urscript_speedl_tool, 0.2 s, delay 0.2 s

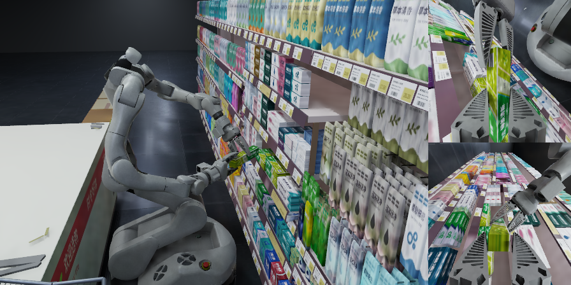R 108 745 1767, 61 -1 79, 3 -100 -3, 72. L 156 747 1832, 53 75 -41, -59 67 46, 59. Camera 1419, 0 34 94, 100 0 0

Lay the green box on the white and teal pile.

speedl(in_tool([0.000, -0.005, -0.001, -0.03, 0.00, 0.03]), a=5) # right
rq_move(119) # right
speedl(in_tool([-0.001, 0.002, 0.000, 0.00, 0.00, 0.00]), a=5) # left
rq_move(143) # left
